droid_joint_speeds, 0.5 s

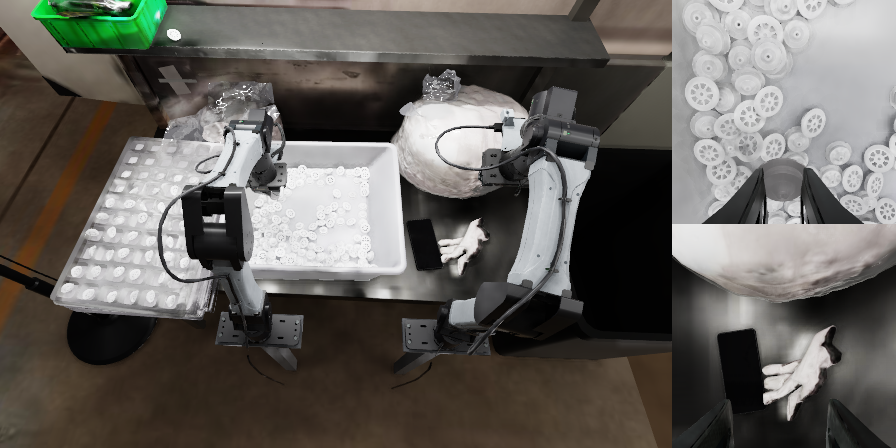R joints -14 78 98 -85 -6 -12, 275 -280 306, 44 0 -90, -1 -100 -1, 46. L joints 0 99 81 -66 3 -2, 338 221 123, 10 -6 -99, 2 -100 6, 20. Camera -178 38 901, 48 1 -88, 4 -100 0

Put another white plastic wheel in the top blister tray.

[0.00, 0.00, 0.00, 0.00, 0.00, 0.00, 0.53, 0.33, 0.31, 0.52, -0.19, 0.02, 0.37, 0.84]
